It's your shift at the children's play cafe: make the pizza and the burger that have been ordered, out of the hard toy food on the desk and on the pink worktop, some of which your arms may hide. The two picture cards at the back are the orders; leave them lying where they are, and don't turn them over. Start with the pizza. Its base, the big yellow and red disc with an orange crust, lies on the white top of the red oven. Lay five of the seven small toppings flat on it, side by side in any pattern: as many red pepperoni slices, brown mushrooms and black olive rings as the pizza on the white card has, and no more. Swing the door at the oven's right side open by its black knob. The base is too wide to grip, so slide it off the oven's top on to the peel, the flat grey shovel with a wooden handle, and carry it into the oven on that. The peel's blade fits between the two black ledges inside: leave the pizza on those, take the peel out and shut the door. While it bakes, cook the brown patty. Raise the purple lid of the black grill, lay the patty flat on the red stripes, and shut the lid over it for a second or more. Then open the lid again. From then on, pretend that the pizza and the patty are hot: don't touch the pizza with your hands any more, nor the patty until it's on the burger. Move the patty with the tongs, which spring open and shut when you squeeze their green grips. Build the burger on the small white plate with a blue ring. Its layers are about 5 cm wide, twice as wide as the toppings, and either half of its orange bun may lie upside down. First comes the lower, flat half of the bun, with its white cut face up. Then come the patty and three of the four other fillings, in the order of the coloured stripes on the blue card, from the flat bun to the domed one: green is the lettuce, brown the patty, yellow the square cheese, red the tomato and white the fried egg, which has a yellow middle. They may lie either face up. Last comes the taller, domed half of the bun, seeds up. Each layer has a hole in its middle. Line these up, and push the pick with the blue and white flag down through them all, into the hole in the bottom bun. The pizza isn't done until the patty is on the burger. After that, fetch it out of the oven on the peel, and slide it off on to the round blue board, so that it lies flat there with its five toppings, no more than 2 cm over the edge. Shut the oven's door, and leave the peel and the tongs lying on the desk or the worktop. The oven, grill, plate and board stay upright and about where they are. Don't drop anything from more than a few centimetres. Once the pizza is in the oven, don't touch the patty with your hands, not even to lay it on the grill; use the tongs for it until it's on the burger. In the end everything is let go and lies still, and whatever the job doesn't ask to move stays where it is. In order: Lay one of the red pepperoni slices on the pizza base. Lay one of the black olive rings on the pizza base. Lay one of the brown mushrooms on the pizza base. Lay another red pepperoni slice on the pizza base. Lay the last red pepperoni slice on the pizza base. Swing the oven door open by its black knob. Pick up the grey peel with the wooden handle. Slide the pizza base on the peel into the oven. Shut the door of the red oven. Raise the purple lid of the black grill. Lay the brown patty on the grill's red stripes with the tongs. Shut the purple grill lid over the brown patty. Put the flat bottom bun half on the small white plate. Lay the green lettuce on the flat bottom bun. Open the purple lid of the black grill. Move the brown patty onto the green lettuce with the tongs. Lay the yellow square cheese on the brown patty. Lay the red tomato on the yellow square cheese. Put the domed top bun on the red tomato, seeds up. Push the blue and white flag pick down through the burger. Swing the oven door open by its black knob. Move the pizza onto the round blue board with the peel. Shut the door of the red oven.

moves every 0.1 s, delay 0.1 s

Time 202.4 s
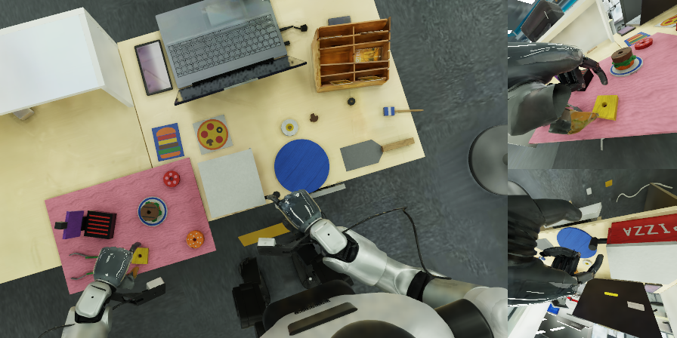C586 R520795245466594506446475581071e607762197 L418808210504600500499500400059e412722144

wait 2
L500511500500501500500
L500521501500502500500
L503518501
L504510502
